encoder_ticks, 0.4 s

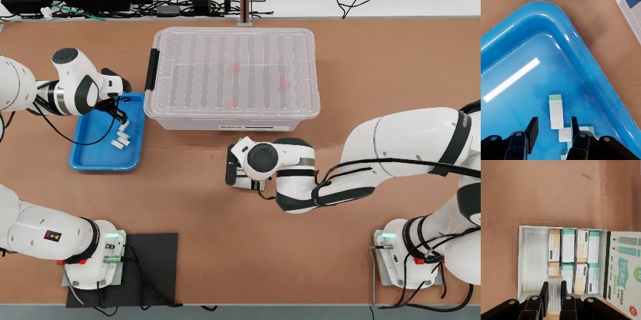R joints 64 16 4 -130 -26 150 4, 226 -22 87, 23 1 -97, 97 -7 23, 18. L joints -15 7 10 -147 -3 154 33, 448 496 66, -1 -2 -100, -57 -82 2, 42. Camera -82 21 1040, 35 1 -94, 0 -100 -1
2778,2233,2091,565,1758,3751,2093,18,1875,2128,2157,376,2010,3801,2427,42

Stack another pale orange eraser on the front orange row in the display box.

2820,2275,2058,592,1698,3766,2219,0,1875,2128,2157,376,2010,3801,2427,42
